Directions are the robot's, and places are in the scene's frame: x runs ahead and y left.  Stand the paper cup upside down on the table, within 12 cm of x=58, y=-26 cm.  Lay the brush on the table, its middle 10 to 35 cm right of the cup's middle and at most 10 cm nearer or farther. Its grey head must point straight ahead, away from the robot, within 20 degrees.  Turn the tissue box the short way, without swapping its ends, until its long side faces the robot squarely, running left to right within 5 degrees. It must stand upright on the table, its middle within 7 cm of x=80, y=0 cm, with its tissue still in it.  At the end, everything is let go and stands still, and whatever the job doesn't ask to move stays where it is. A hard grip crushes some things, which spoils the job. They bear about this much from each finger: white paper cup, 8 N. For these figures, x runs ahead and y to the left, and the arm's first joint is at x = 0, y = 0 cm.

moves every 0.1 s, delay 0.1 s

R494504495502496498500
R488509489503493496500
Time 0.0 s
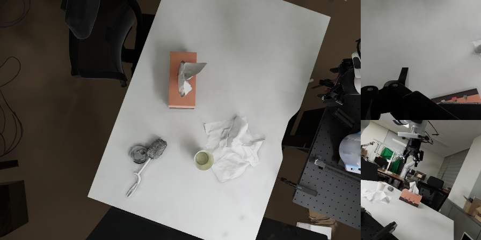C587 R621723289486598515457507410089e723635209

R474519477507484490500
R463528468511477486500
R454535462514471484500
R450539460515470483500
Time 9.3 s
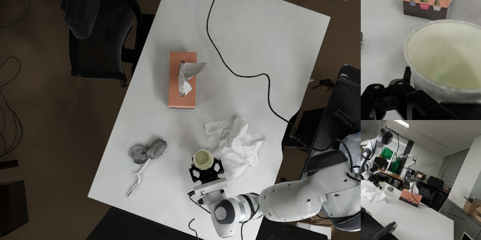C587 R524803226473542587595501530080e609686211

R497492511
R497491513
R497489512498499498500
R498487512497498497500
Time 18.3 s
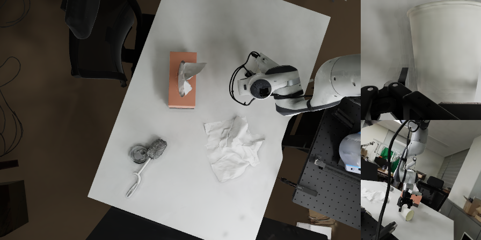C587 R593810309528591531579496439089e636654269

R483474487520500490500
R491482498514500495500
R497488506509501498500
R501494510506501501500
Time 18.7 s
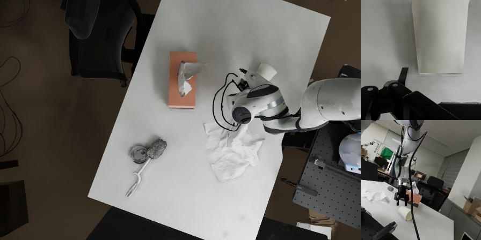C587 R587804302537582544580496440089e630654259

R502496511505501502500
R501497508504501502500
R500497505504501502500
R499497502503500502500
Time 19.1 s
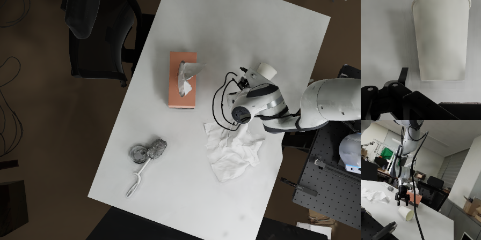C587 R588803304538580546579498439089e630654258

R498498501
R498498499
hold
hold
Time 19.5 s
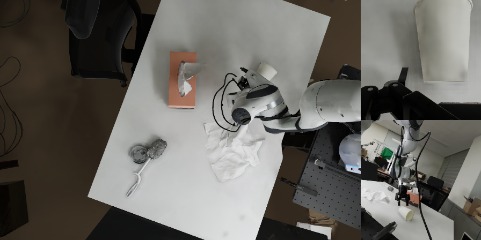C587 R587803305537579548579500439089e629654257

hold
R502499500
R502499499
R503499499
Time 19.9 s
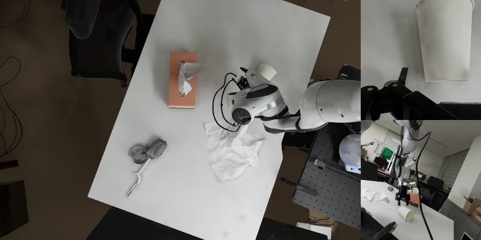C587 R587803305536580548579501439089e629654257

R502500499
R502500499
hold
hold
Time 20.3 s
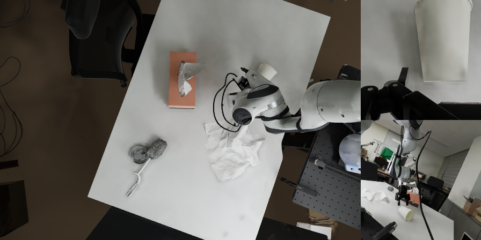C587 R588803305536580548579500439089e629654257

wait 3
R501500502
R502500503
R504500504
R506500505500499500500
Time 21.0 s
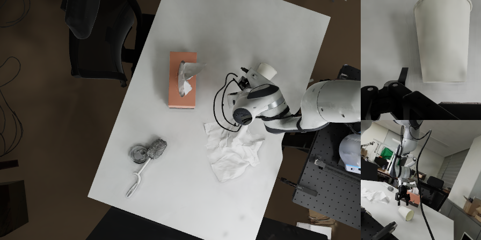C587 R588803305536580548579500439089e629653257

R506501505
R507501506
R508500506499499500500
R507500505
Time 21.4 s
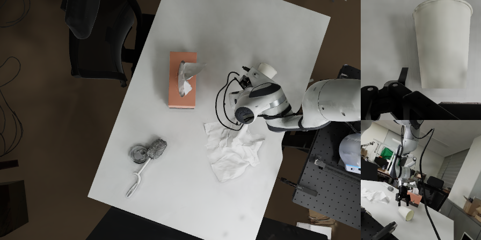C587 R590803306536580549580500440089e630653258

R506501504
R504503503
R502505502500499500475
R501507501500499500475
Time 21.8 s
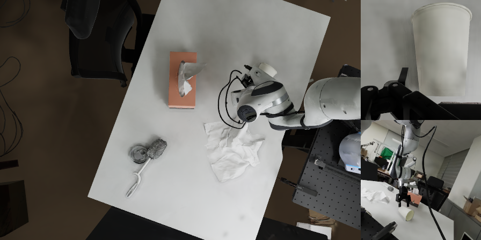C587 R591803308536580549580500440087e631653258

R500509501500499500479
R500511501500500500489
R499513501
R499515500
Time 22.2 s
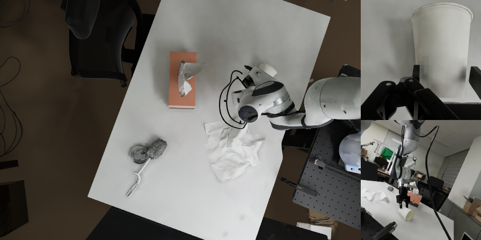C587 R592804308535580549581500442064e630653258

R498517500
R498518501
R497517502
R496516503
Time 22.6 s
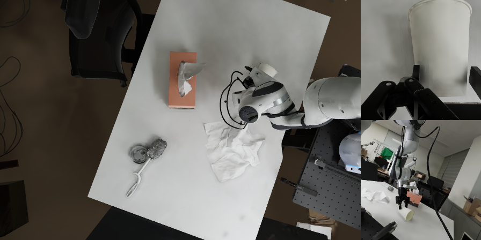C587 R593806307535580549581500442064e630654259

R495513503
R494511504
R493509504
R493509504
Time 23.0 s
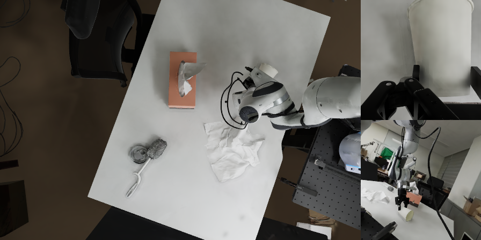C587 R593807307535580548581500442064e629655259

R493509504
R494508503
R495507502
R497505501
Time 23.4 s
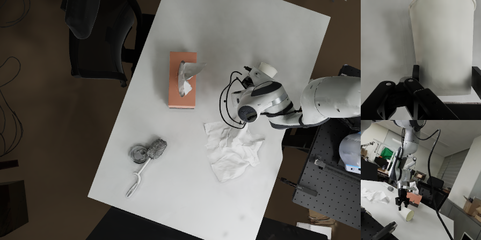C587 R592808308535580549581500441064e629656259

R498505500
R499505500
R499499500
R499494500
R499487499
R500480499
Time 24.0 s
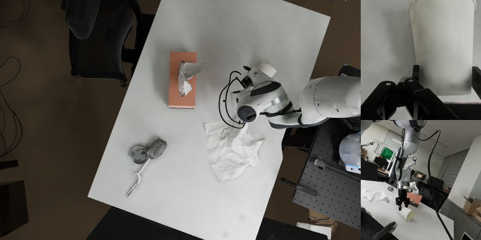C587 R591808308535580549581501441064e628656259

R501481499
R503482498
R505485497
R507488496
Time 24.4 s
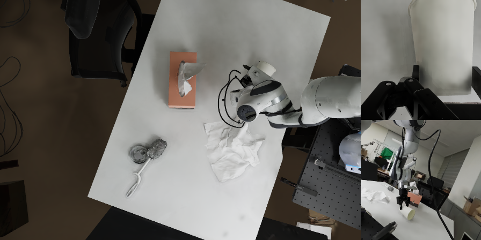C587 R590806309533580549581502441064e629655259

R508489495499500497500
R508489495499500497500
R507490495499500497500
R505492494
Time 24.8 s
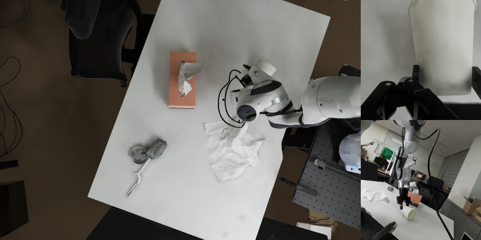C587 R590805309534580550581502441064e629654259

R503495495
R502498497
hold
hold
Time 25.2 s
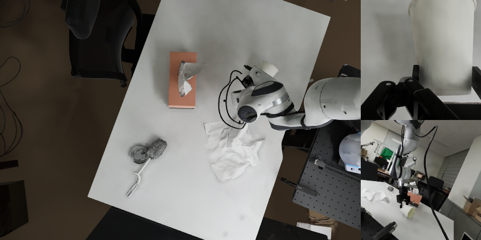C587 R591803308536580549581500441064e631653258

R499502501
R499502501
R499502501
R499502501
R499502501
R499502501
R499502501
R499502501
R499502501
R499502501
R499502501
R499502501
R499502501
R498499503498501502500
R497497504495502504500
R496492507490504509500
R495487510485506513500
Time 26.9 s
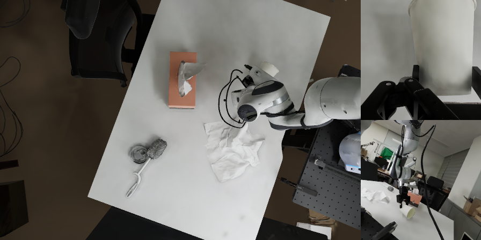C587 R591803308536581547580499440064e631652259

R495480512483507516500
R496475512482507518500
R497473508481507518500
R499473504481506518500
